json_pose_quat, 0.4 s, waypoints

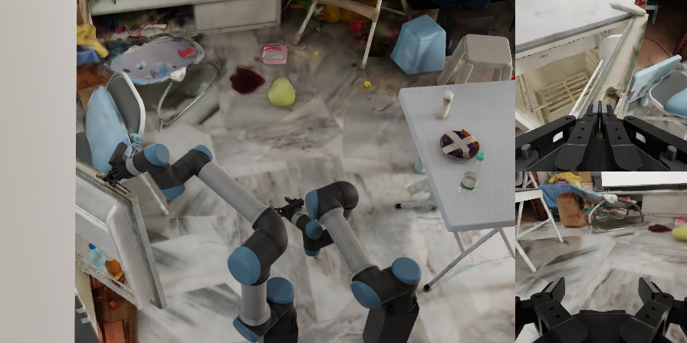R 667 112 325, 86 41 -29, 41 -91 -5, 85. L 353 815 1038, 31 70 -64, 91 -41 0, 1. Camera -1178 539 2800, 64 -11 -76, -17 -98 0
{"right": {"position": [0.667, 0.112, 0.325], "rotation": [0.145, -0.788, -0.156, -0.577], "gripper": 0.085}, "left": {"position": [0.353, 0.815, 1.038], "rotation": [0.229, -0.761, -0.494, -0.354], "gripper": 0.001}}

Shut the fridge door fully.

{"left": {"position": [0.331, 0.845, 1.033], "rotation": [0.237, -0.750, -0.511, -0.347], "gripper": 0.000}}
